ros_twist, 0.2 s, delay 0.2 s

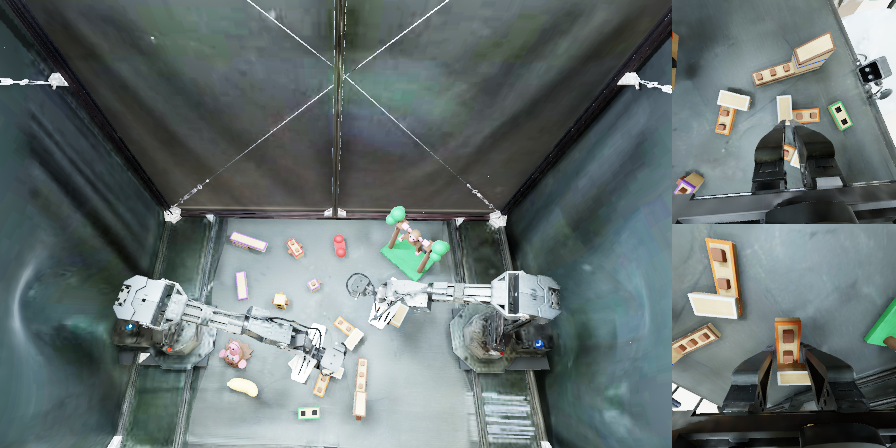R 60 -157 78, 0 -2 -100, 86 -50 1, 31. L -92 23 115, -19 -46 -87, -93 36 2, 2. Camera -223 8 1241, 45 -1 -89, 1 -100 2

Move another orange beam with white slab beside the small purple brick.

right_twist: {linear: {x: 0.165, y: 0.190, z: -0.043}, angular: {x: 0.00, y: -0.02, z: -1.04}}
right_gripper: {position: 0.000}
left_twist: {linear: {x: 0.000, y: 0.000, z: 0.000}, angular: {x: 0.00, y: 0.00, z: 0.00}}
left_gripper: {position: 0.002}
